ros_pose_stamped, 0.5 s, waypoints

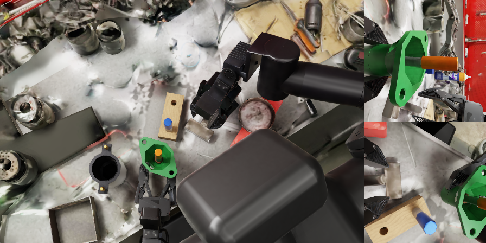R 296 -110 72, -14 38 -91, 91 41 3, 49. L 260 51 51, 81 -53 -26, -54 -84 0, 50. Camera 99 71 1203, 19 -11 -98, -49 -87 0
right_pose: {position: {x: 0.2963, y: -0.1102, z: 0.0719}, orientation: {x: -0.526, y: -0.824, z: -0.127, w: 0.166}}
right_gripper: {position: 0.0494}
left_pose: {position: {x: 0.2602, y: 0.0511, z: 0.0506}, orientation: {x: 0.760, y: -0.224, z: 0.585, w: 0.174}}
left_gripper: {position: 0.0498}

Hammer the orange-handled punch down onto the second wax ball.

right_pose: {position: {x: 0.3007, y: -0.1201, z: 0.0554}, orientation: {x: -0.510, y: -0.840, z: -0.101, w: 0.155}}
right_gripper: {position: 0.0496}
left_pose: {position: {x: 0.2603, y: 0.0512, z: 0.0507}, orientation: {x: 0.760, y: -0.224, z: 0.585, w: 0.174}}
left_gripper: {position: 0.0070}
